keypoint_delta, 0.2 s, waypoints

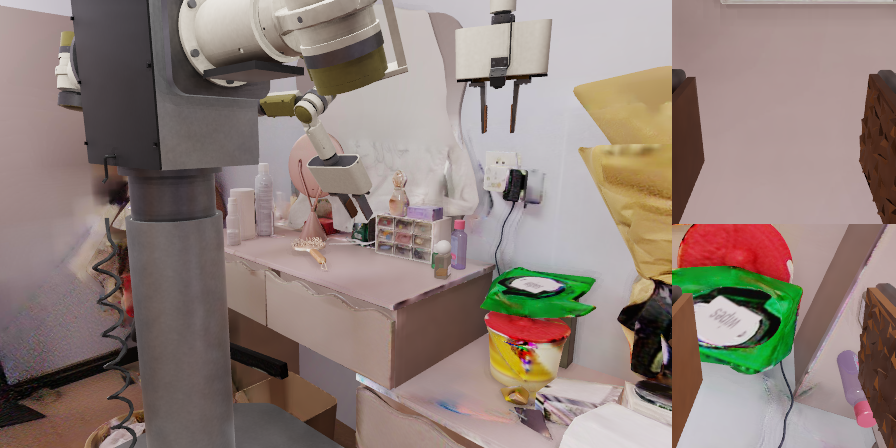R 292 -20 825, 6 99 9, -91 2 41, 40. L 61 187 1119, 43 80 42, 73 -3 -68, 41. Camera 322, 0 19 98, 100 0 0

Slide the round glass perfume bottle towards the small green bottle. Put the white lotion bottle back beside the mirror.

R463518536543492497495501524 L467490511479502530473498508
